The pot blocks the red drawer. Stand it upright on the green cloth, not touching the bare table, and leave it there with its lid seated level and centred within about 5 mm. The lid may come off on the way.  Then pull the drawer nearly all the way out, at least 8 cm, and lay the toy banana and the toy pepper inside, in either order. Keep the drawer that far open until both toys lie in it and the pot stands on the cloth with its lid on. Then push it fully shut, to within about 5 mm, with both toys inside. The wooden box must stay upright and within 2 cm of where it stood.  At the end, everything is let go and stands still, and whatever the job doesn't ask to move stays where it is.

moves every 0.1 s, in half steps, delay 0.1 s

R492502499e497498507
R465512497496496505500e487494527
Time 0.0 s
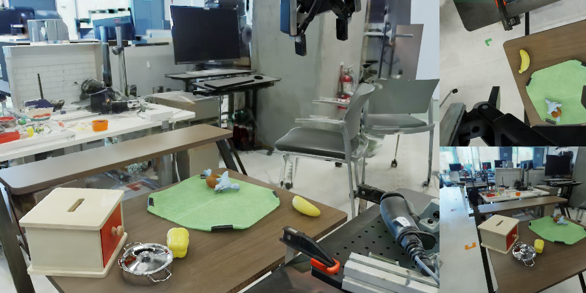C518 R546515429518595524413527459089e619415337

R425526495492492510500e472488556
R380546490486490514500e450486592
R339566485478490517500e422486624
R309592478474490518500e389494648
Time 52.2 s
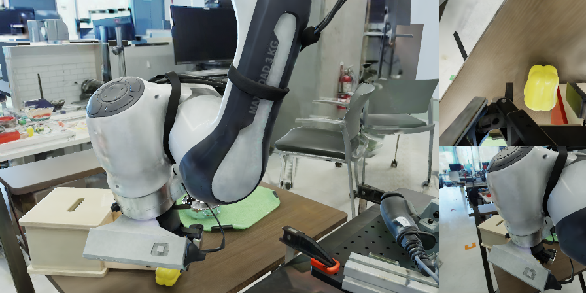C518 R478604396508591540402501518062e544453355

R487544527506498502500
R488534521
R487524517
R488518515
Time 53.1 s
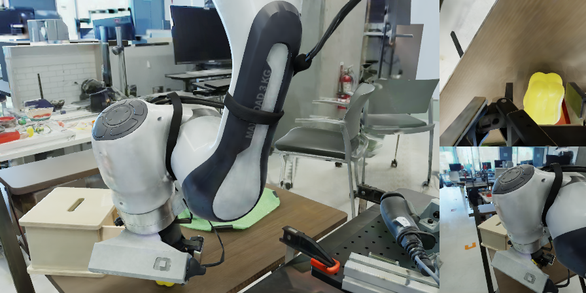C518 R478609398508591540402501518062e541458355

R491512512504496501460
R492512510502498501460
R495508507502500501460
R497506501500500500462
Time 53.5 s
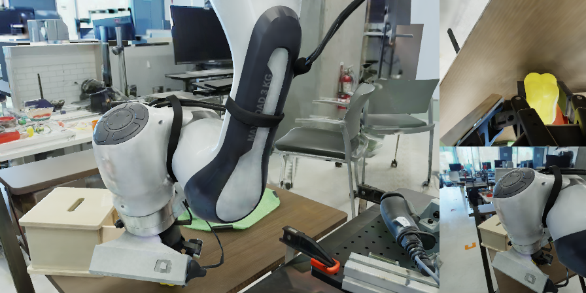C518 R476610400507591542401500516036e541459356

R501506498500500500465
R501506496498500499465
R501506496498500499465
R514494491
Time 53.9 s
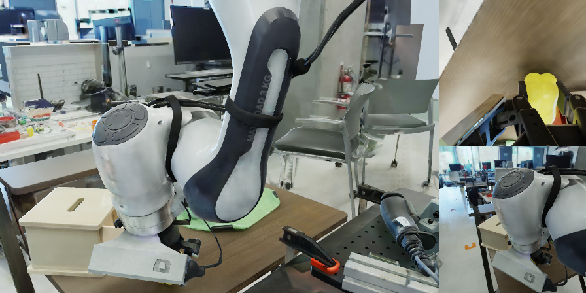C518 R476610400507590542401500516036e541458356

R528480483
R535450481
R540420479
R536382479498488499490
R531350482500474500490
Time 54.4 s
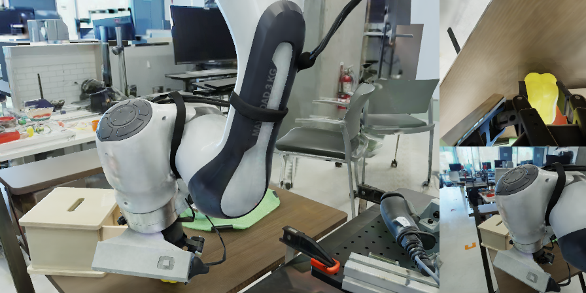C518 R478606399506591542401499516036e544454356

R530340484501466498490
R534344485499462497490
R537372488500468496490
R537398488500474496490
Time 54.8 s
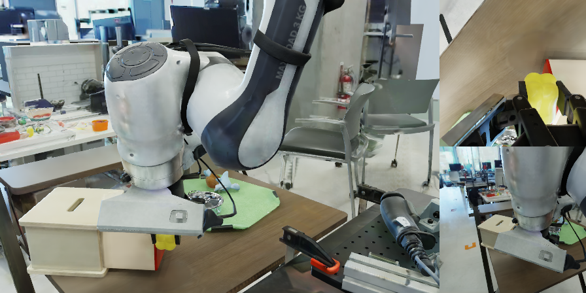C518 R477587399498590543400498499036e552442357

R536432490500482496490
R533456491500490496490
R531472493500494496490
R526478495
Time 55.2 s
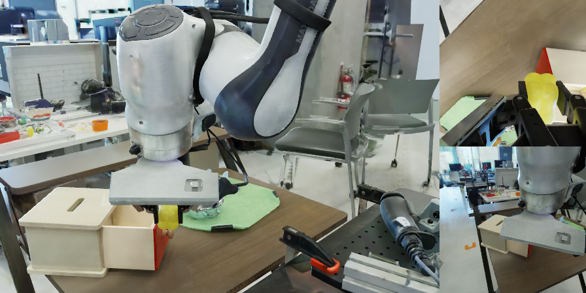C518 R479581398496591542400499493036e557436357

R524478494
R521478495
R519478495
R515482495
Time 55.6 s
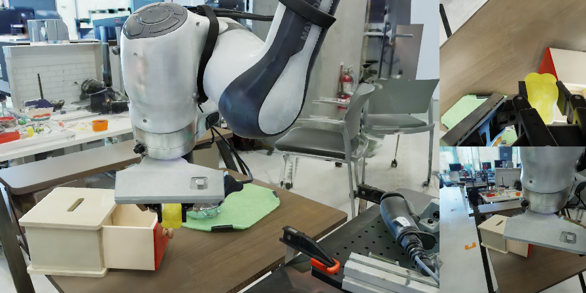C518 R480580398497591542400500492036e559435357

R510490497
R505496498
hold
R499504502
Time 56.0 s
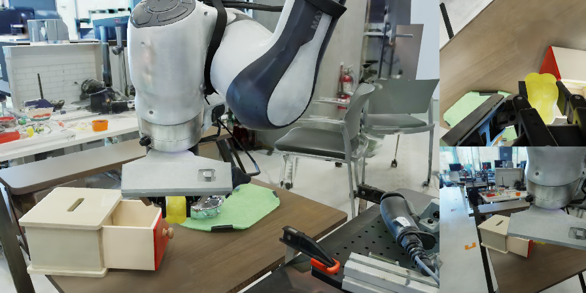C518 R482578397496591542400500491036e561433356

R497504501
R497504501
R497504501
R496504500
R496504500
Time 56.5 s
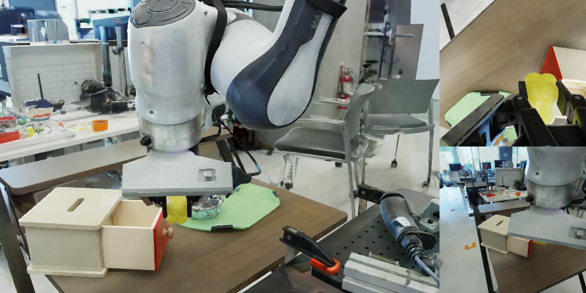C518 R482578397497591542400500492036e561433356

R496504500
R496504500
R492502505498494499490
R490500509497486497490
R485498518493476495490
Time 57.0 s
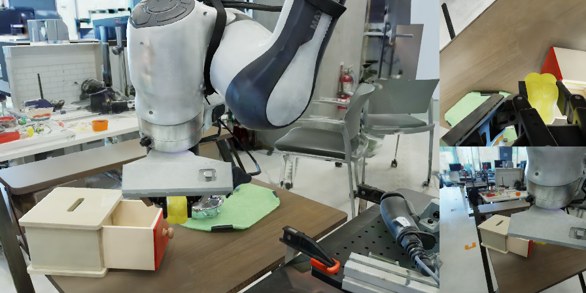C518 R482578397497591542401502489036e561433357

R482496525490470492490
R478496530486462492490
R473494530482454491490
R472492528480450490490
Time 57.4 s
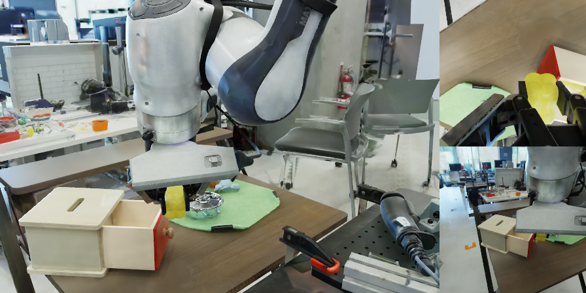C518 R480577402496593536405509469036e561434361

R472490528480450490490
R471488525482448491490
R472488523481448493490
R472488522482448491490
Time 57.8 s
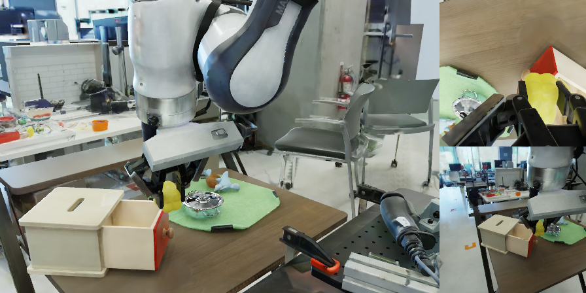C518 R477576406495596527418511445036e562434369

R474488522482450491490
R475490525483450489490
R477492526483450487490
R477494526483450487490
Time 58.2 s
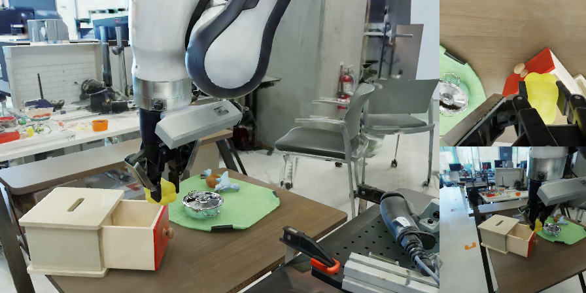C518 R475574409497598517436511424036e563435376

R476494523483450487490
R475494525483450489490
R475492527483450489490
R473494530485450490490
